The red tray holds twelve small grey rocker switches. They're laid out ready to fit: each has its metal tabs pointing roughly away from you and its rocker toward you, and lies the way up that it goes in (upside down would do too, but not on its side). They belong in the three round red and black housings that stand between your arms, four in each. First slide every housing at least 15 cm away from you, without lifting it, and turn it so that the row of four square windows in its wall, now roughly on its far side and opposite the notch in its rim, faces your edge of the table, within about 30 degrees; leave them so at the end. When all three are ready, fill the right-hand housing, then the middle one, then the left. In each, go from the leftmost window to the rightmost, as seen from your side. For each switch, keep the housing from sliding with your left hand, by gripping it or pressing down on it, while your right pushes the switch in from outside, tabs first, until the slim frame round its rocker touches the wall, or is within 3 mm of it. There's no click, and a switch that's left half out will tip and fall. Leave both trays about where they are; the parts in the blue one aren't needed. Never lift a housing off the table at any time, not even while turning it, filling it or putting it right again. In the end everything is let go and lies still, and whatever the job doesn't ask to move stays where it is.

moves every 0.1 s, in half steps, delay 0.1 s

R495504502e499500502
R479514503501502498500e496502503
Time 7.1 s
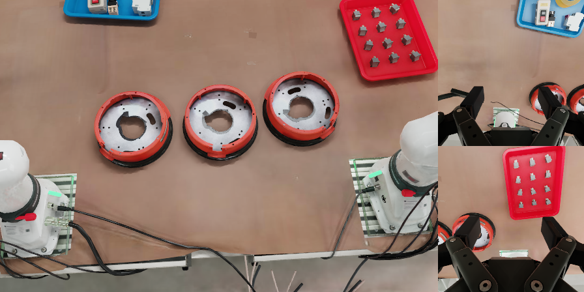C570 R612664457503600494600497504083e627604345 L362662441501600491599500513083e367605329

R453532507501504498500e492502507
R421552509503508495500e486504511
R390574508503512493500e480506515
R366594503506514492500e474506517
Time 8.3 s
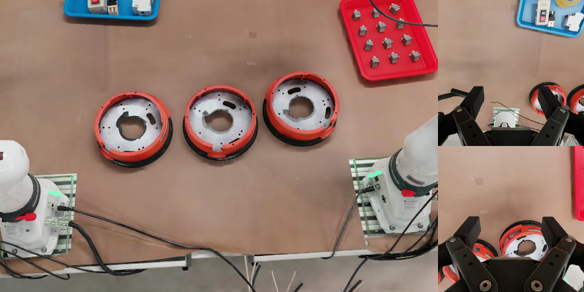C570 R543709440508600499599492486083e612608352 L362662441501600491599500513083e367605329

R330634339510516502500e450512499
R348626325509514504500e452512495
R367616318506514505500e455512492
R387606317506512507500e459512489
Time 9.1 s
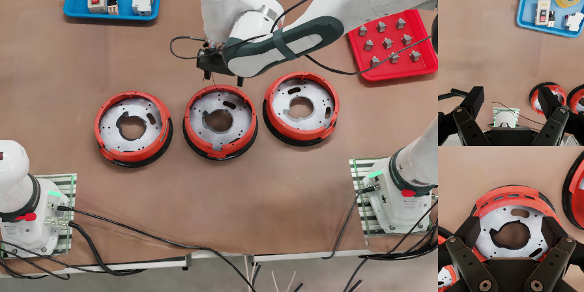C570 R502743383503600499597497474083e598613350 L362662441501600491599500513083e367605329

R474542406502506505500e484504492
R485526442502504505500e492502494
R494512475505504504500e499500497
R499504497505504503500
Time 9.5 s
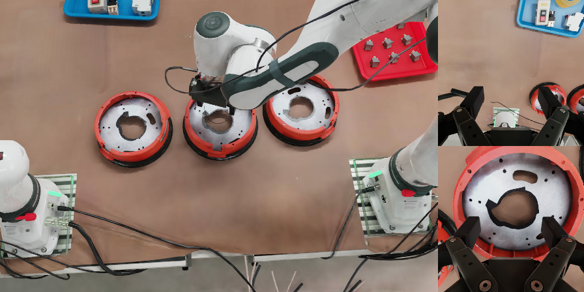C570 R498749369501600498596498472083e595614349 L362662441501600491599500513083e367605329

R500502504
R499500506
R500500504
R500500504
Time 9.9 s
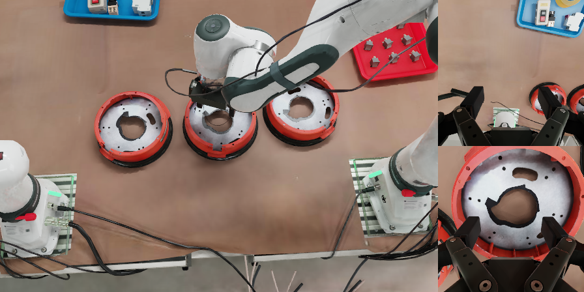C570 R498749369501600499596499471083e595614349 L362662441501600491599500513083e367605329

hold
hold
hold
hold
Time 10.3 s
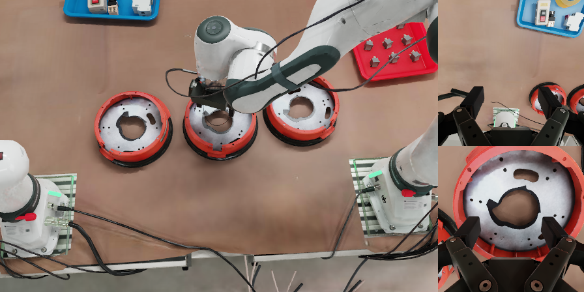C570 R498749370500600500596500471083e596614349 L362662441501600491599500513083e367605329

hold
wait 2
R502504501500498500492
R502510501500498500492
R502514501500500500493
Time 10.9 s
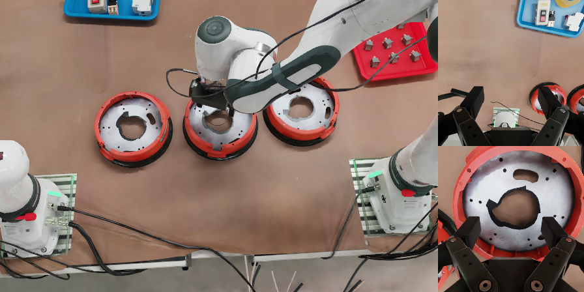C570 R498749370500600500596500471075e596614350 L362662441501600491599500513083e367605329

R500518500500500500492
R499522502500500500492
R496524503498500499492
R496526503498500499493
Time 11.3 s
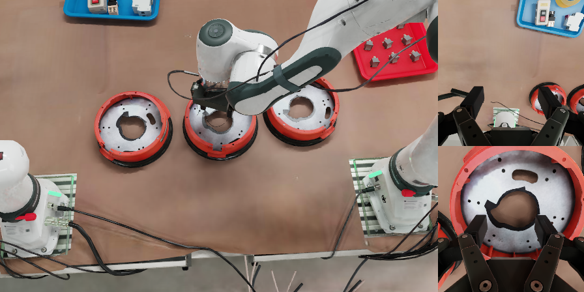C570 R499751369500600501596500471067e595614350 L362662441501600491599500513083e367605329

R496528505498500499493
R494526504498500499493
R494526504500500500492
R494526504500500500492
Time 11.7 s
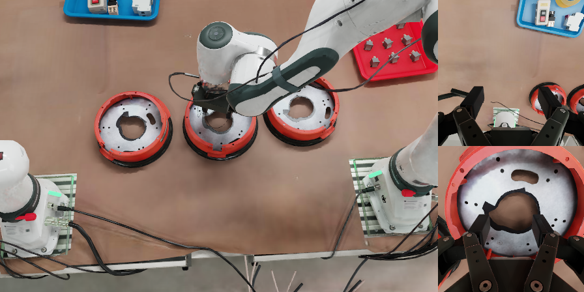C570 R499754370500600500596500471060e594615351 L362662441501600491599500513083e367605329

R495524502500500500492
R495526502498500499492
R495528502498500499492
R495526502500500500492
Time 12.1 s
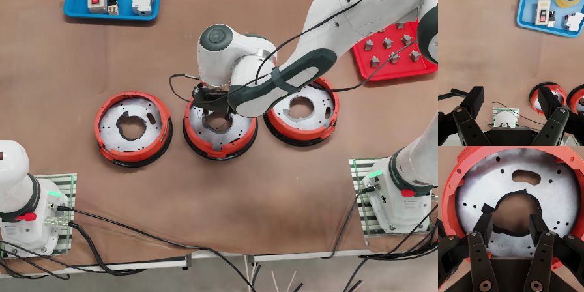C570 R499756370500600500596500471044e593616353 L362662441501600491599500513083e367605329

R495526502500500500492
R496528500500500500492
R496526500500500500492
R496526500501500498492
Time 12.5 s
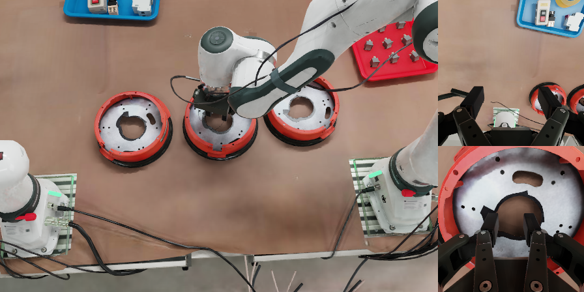C570 R499759370499600500596500471036e592617354 L362662441501600491599500513083e367605329

R496528500501500498492
R496526500501500498492
R496526500500500500492
R495528502500500500492
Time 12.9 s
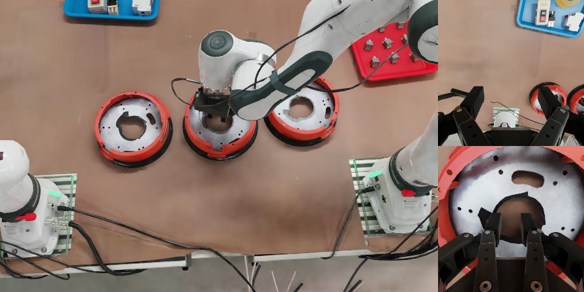C570 R499761370499600500596500471024e591619355 L362662441501600491599500513083e367605329

R495526502501500498493
R496528503501500498492
R495528502501500498493
R493526501501500498492
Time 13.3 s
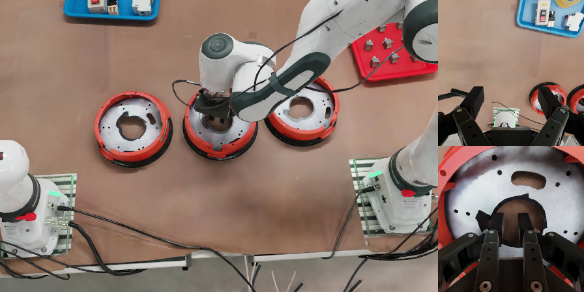C570 R499764370500600500596500472012e590620356 L362662441501600491599500513083e367605329

R493528501501500498492
R492528503500500500492
R491526505500500500492
R493526506
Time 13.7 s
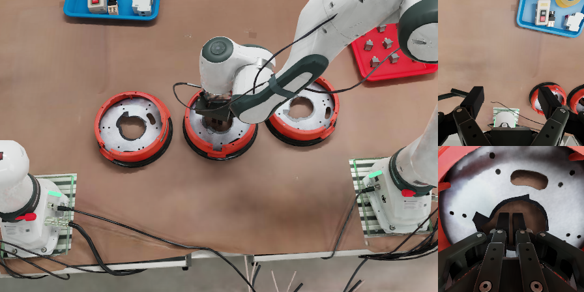C570 R499766369499600500596501472004e589621357 L362662441501600491599500513083e367605329

R493528506
R494524504
R492522503501500498490
R492520503
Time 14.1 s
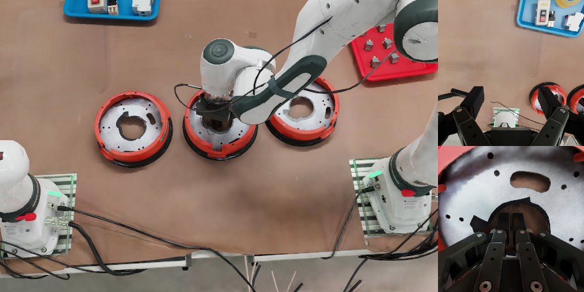C570 R500769369499600499596501472004e588622357 L362662441501600491599500513083e367605329

R491518505
R490518507
R490518507
R490518507
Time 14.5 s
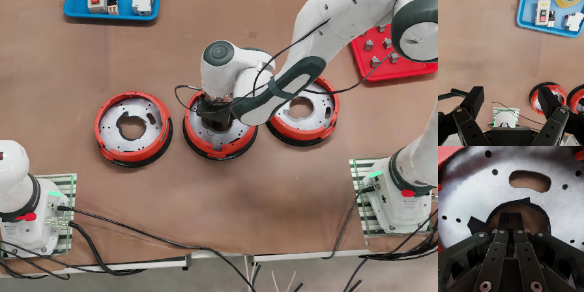C570 R500770369499600499596500472000e588622358 L362662441501600491599500513083e367605329

R490518507
R489518506
R489520506
R489522506
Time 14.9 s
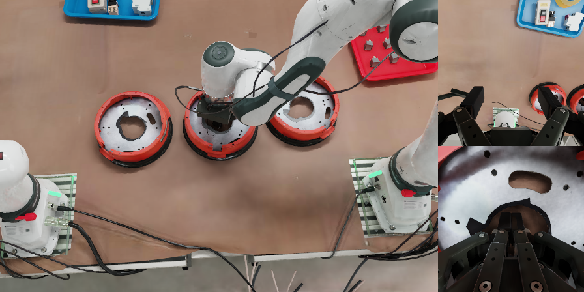C570 R500770369499600500596501472000e587623358 L362662441501600491599500513083e367605329

R490524507
R490526507
R500500500
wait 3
R500502500
R500504500
R500506500
R499508502
R499512502
R499514502
R499516502
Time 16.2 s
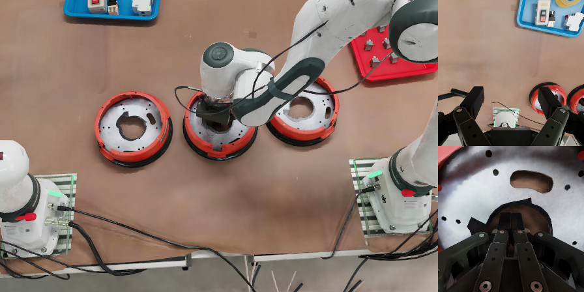C570 R499770369499600500596501472000e587623358 L362662441501600491599500513083e367605329

R500500500
hold
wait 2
R503496508 L500500500500500500460
R507492514 L500500500500500500460
